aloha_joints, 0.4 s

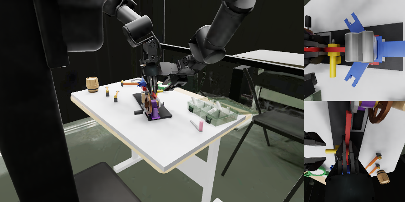R joints 109 -137 -61 -88 28 -23 -1, 335 -63 101, 1 74 -68, 27 65 71, 25. L joints 109 162 67 -105 -145 -53 23, 275 -30 80, -10 -24 -97, 93 -38 -1, 10. Camera -279 -695 402, 59 71 -40, 77 -64 0
[1.897, 2.833, 1.171, -1.835, -2.523, -0.918, 0.410, 0.09, 1.896, -2.383, -1.059, -1.530, 0.485, -0.408, -0.013, 0.24]

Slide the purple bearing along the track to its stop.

[1.898, 2.833, 1.172, -1.835, -2.524, -0.918, 0.412, 0.00, 1.840, -2.223, -1.043, -1.734, 0.506, -0.334, 0.096, 0.24]
